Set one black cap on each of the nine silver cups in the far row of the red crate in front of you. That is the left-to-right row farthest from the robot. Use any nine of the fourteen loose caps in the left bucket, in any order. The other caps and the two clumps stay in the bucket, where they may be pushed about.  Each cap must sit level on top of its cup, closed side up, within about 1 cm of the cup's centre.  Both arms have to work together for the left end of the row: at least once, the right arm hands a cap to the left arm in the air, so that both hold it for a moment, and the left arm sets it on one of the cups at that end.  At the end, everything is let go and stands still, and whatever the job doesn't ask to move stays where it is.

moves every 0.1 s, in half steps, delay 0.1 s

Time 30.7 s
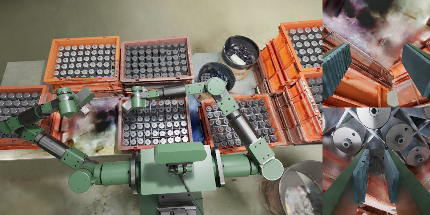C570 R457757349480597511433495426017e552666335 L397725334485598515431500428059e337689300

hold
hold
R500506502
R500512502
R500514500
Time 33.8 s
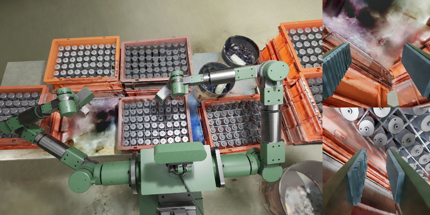C570 R510737357483598511433496426023e601642338 L397725334485598515431500428059e337689300

R632486529
R630486529502504498500
R630488531e605480461
R630490529e601482453
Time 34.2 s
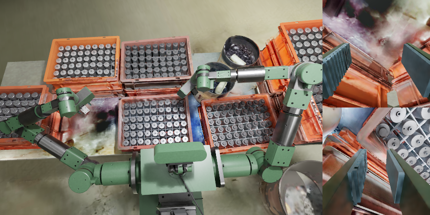C570 R538734362485598512432498427023e625637332 L397725334485598515431500428059e337689300

R625486542
R621488552500502498500
R612498570e563512480
R601504585e545514489
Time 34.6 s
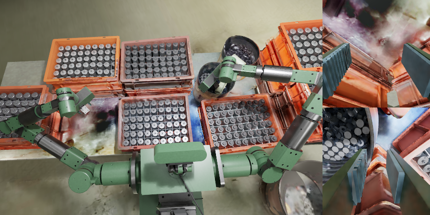C570 R564733373486598512432499427023e642638327 L397725334485598515431500428059e337689300

R581542582500504498500
R561578572
R539582549
R520572531e488522527
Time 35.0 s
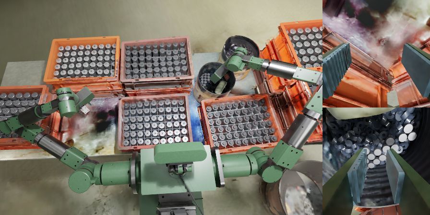C570 R578744389487598513431500428023e647644329 L397725334485598515431500428059e337689300

R507556518e481510521
R501546510
R498540506
R498534502
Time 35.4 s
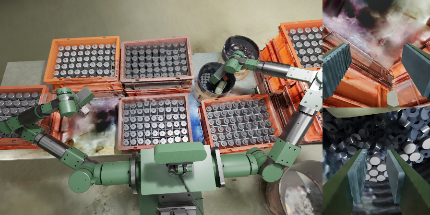C570 R578755392487598512431500427023e646647333 L397725334485598515431500428059e337689300

R498518502
R500504500
hold
hold
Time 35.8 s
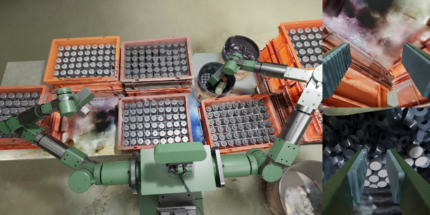C570 R578757392487598512431500427023e645649335 L397725334485598515431500428059e337689300

R498512502
R496526504
R496530504
R496528504
R496520504
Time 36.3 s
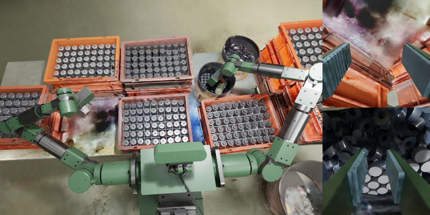C570 R577763393487598512431500427023e643650337 L397725334485598515431500428059e337689300

R496512504e484500507
R491504507e482496507
R487500509
R492500505
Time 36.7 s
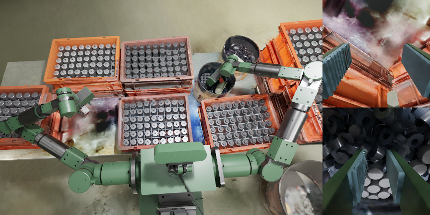C570 R576764394487598512431500428023e641651338 L397725334485598515431500428059e337689300

hold
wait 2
R498500502
R496500504
R498500502500502498477
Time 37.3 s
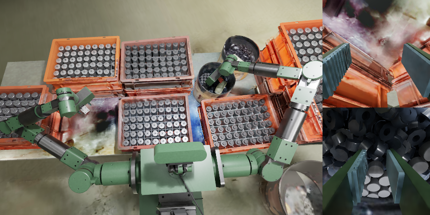C570 R575764395487598512431500427023e640651339 L397725334485598515431500428059e337689300

R498500500500502498477
R500500500500500500484
R500500500500500500484
R500500500500500500484
